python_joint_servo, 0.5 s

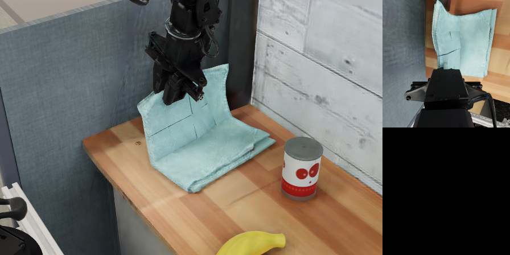R joints 24 9 22 21 53 3, 275 167 92, -2 29 -96, 14 -95 -29, 9. Camera -28 -341 442, 45 69 -56, 84 -55 0
arm.servo_j([0.421, 0.164, 0.391, 0.359, 0.927, 0.061])
arm.gripper.move(0.009)

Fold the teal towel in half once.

arm.servo_j([0.101, 0.204, 0.515, 0.701, 0.959, -0.468])
arm.gripper.move(0.000)
